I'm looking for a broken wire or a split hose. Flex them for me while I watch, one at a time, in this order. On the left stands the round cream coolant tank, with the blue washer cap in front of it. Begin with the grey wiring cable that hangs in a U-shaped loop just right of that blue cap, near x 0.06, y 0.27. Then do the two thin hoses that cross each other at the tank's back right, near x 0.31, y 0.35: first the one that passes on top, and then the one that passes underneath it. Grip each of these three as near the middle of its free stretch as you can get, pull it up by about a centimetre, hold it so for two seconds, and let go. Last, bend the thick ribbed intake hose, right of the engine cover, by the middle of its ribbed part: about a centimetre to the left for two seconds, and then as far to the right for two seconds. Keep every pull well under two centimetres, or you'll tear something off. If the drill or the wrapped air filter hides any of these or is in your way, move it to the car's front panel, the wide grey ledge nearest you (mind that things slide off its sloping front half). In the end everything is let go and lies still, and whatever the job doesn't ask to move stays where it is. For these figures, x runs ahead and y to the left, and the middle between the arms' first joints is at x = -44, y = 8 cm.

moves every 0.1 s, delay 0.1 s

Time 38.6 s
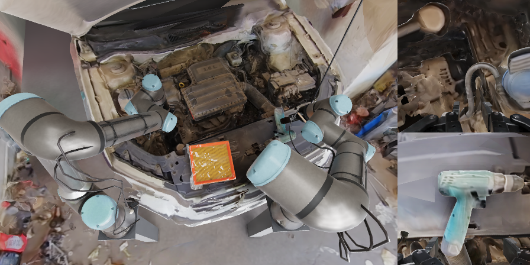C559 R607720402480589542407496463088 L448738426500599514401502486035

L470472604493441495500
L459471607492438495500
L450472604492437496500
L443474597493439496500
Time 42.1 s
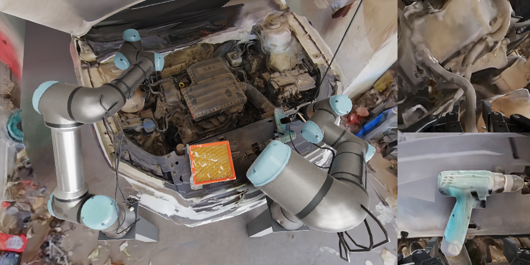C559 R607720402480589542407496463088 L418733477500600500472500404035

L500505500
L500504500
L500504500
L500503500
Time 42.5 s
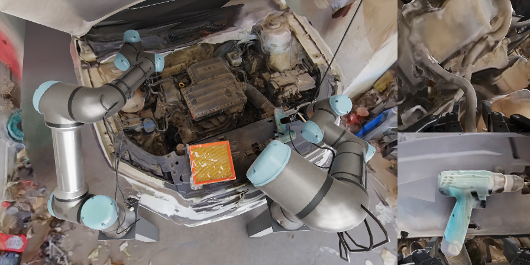C559 R607720402480589542407496463088 L418734477500600500472500404035

L500504500
L500504500
L500504500
L500504500
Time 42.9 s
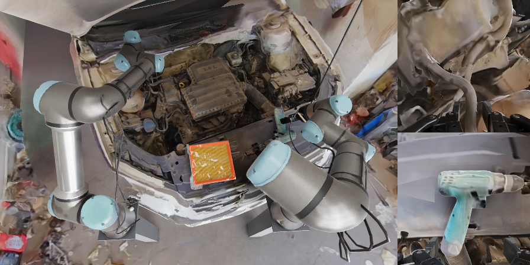C559 R607720402480589542407496463088 L418735476500600500472500404035

L500504500
L500504500
L500503500
hold
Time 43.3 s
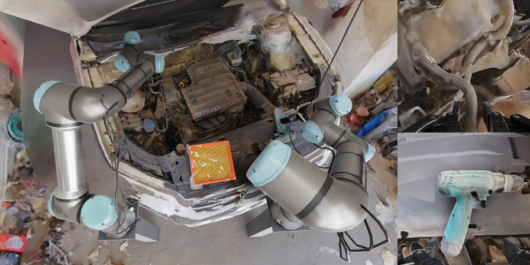C559 R607720402480589542407496463088 L418736476500600500472500404035

L500501500500500500465
L500500500500500500465
L500500500500500500465
hold
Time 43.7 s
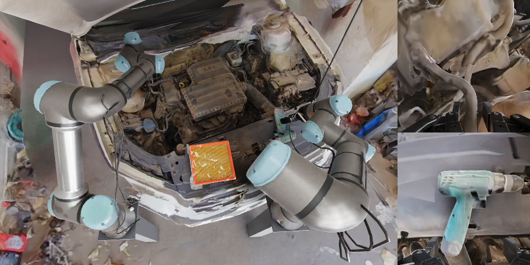C559 R607720402480589542407496463088 L418736476500600500472500404028

L500500500500500500472
L500500500499500500485
L500500500499500500485
L500500500499500500485
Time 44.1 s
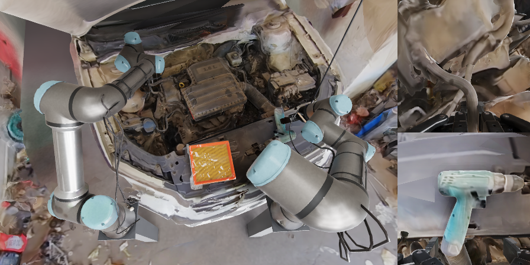C559 R607720402480589542407496463088 L418736476500600500472500404016

hold
hold
hold
L500496501501496500490
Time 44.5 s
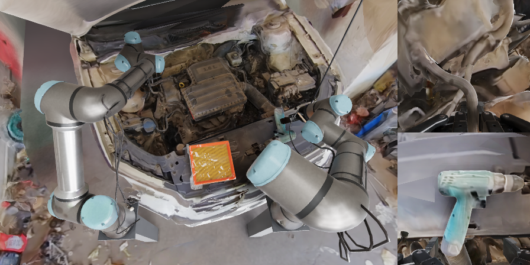C559 R607720402480589542407496463088 L418736476500600499472499404016

L500492501501492500490
L500488502501488500490
L500485502501486500490
L500485502501488500490
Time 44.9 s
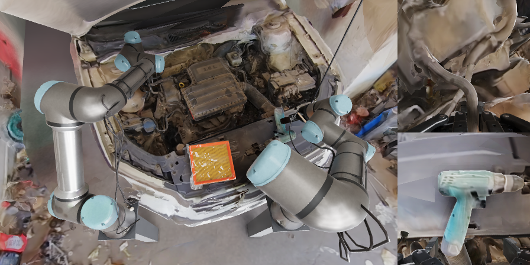C559 R607720402480589542407496463088 L418735477500600499478499402016

L500486502501490500490
L500488502501493500490
L500490502501496500490
L500492502
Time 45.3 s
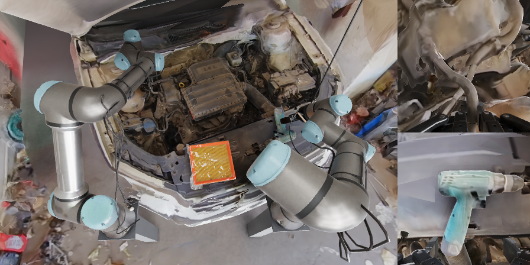C559 R607720402480589542407496463088 L418734477500600499486499401016

L500492502
L500493502
L500493502
L500494502
L500494502
L500494502
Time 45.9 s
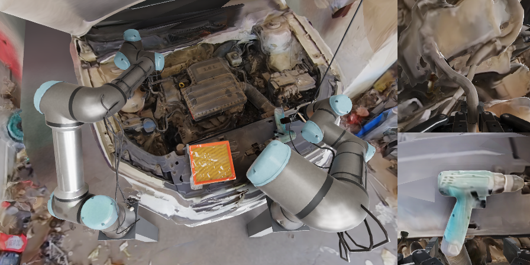C559 R607720402480589542407496463088 L418733477500600498486498401016

L500494502
L500494502
L500494502
L500494502
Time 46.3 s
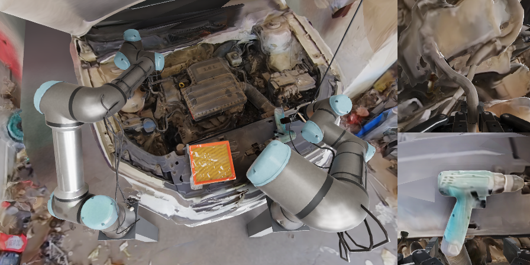C559 R607720402480589542407496463088 L418733477500600498486498401016

L500494502
L500494502
L500494502
L500494502
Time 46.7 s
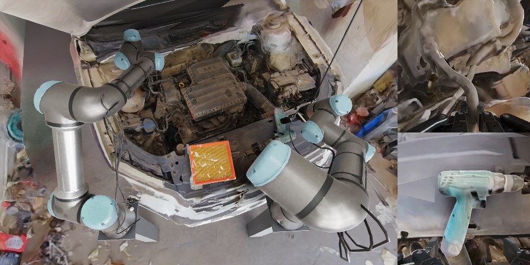C559 R607720402480589542407496463088 L418733477500600498486498401016

L500494502
L500494502
L500494502
L500494502
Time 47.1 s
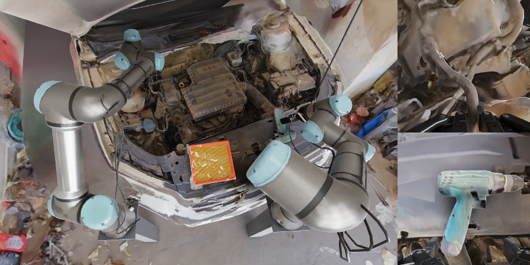C559 R607720402480589542407496463088 L418733477500600498486498401016

L500494502
L500494502
L500494502
L500494502
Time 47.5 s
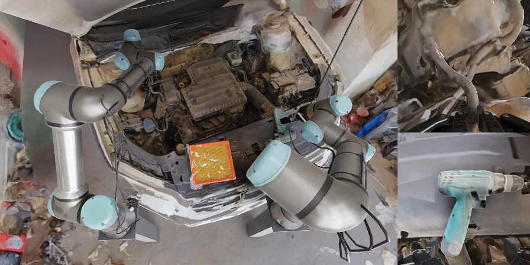C559 R607720402480589542407496463088 L418733477500600498486498401016

L500494502
L500494502
L500494502
L500499501501504500490
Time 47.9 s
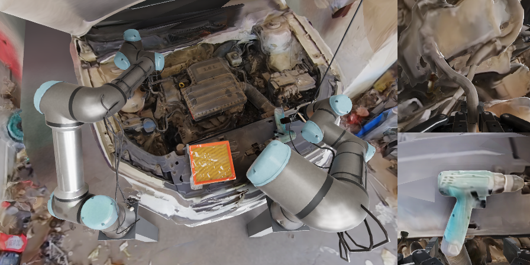C559 R607720402480589542407496463088 L418733477500600498486498401016

L500504500501509500490
L500509500501513500490
L500512499501514500490
L500510499501512500520
L500507499501509500520
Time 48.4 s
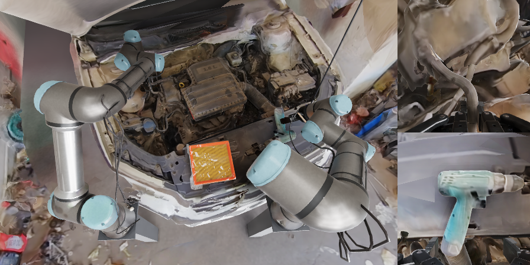C559 R607720402480589542407496463088 L418735477500600499476499403016

L500504500500506500520
L500502500500503500520
L500494500500502500520
L500486500
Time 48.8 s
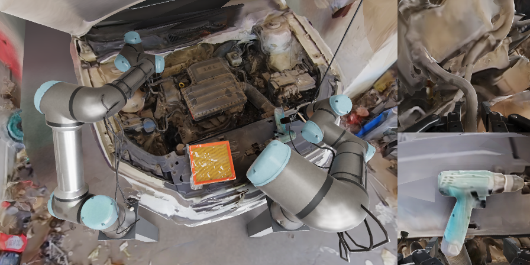C559 R607720402480589542407496463088 L418736476500600499472499404036

L501474500
L501465500
L501468501
L501476501
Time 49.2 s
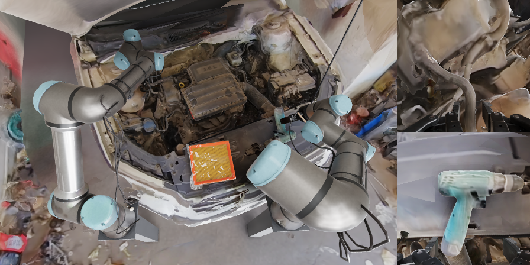C559 R607720402480589542407496463088 L418731476500600499471499404036

L501485501
L501491500
L501494500
L501496500
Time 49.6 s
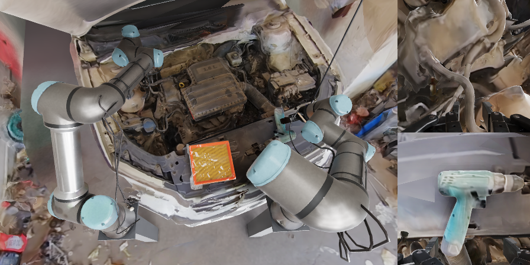C559 R607720402480589542407496463088 L418728476500600499471499404036

L501498500
hold
hold
hold
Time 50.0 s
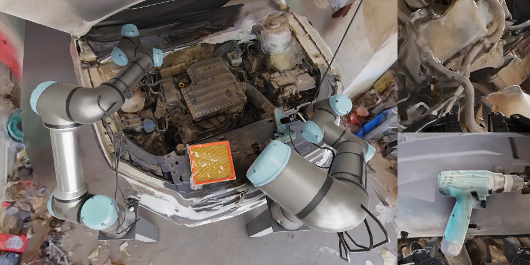C559 R607720402480589542407496463088 L418727476500600499471499404036

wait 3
L499501501500501500500
L499501502499505500500
L499501505498510499500
L498500509497517499500
L497500512496524498500
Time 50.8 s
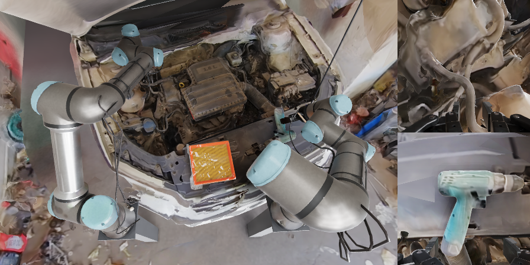C559 R607720402480589542407496463088 L418727477500600499466499406036

L497500514496531497500
L496500516496536496500
L495501517495540495500
L495501517495542494500
